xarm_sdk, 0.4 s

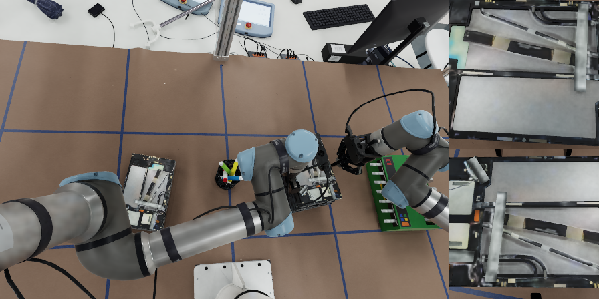R 421 -364 144, -4 26 -97, 99 17 0, 0. L 393 -177 127, 4 -25 -97, -99 -16 0, 88. Camera 149 195 980, 36 -18 -92, -7 -98 17
right.set_servo_cartesian([421.3, -364.2, 143.5, 179.9, -15.0, 99.6])
right.set_gripper_position(0)
left.set_servo_cartesian([392.5, -177.4, 127.4, 179.9, -14.6, -80.6])
left.set_gripper_position(850)

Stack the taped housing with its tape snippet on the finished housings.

right.set_servo_cartesian([421.1, -358.9, 141.5, 179.9, -14.9, 99.5])
right.set_gripper_position(3)
left.set_servo_cartesian([391.5, -184.4, 126.9, 179.8, -14.6, -80.6])
